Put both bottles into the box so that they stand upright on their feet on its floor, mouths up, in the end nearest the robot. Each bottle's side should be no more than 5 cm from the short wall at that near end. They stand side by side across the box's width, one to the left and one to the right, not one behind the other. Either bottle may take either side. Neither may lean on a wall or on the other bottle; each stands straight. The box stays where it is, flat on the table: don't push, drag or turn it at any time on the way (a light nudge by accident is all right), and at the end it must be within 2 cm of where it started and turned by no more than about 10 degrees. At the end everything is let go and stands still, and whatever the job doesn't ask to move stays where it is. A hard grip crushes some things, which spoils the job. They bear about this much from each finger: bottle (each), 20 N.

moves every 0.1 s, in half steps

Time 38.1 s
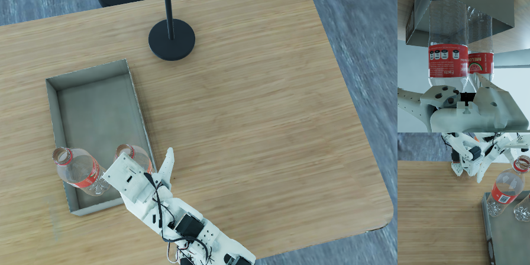C572 R466660282426540554441499420098

R491506511508500506500
R491506511508500506500
R492504508506500506500
R499504512502504504494
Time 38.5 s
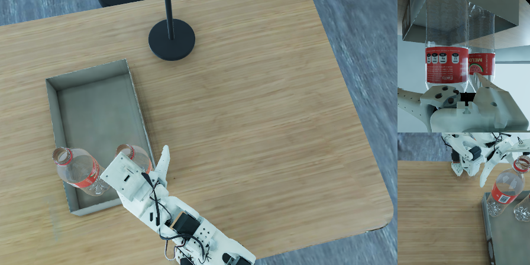C572 R464661284425535556441500419097

R505504514502508502494
R505504510500506500488
R502502506500502500488
R502500504500502500488
